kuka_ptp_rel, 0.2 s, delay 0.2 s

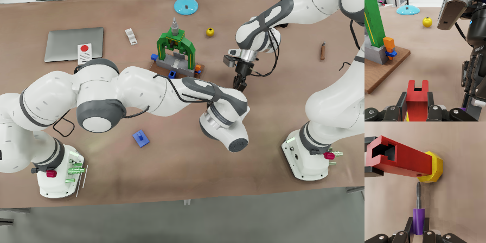R joints -12 27 37 -138 19 129 -76, 260 -264 30, -62 26 -74, 77 0 -64, 16. L joints -80 55 -11 -79 76 106 -131, 238 -178 87, 87 0 -50, 0 -100 0, 29. Camera -315 14 1057, 41 -2 -91, -6 -100 -1

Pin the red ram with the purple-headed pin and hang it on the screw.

R: PTP_REL {A1 0.17, A2 0.50, A3 0.12, A4 0.43, A5 0.24, A6 -0.04, A7 -0.11}
R: GRIP(0.0)
L: GRIP(0.0)
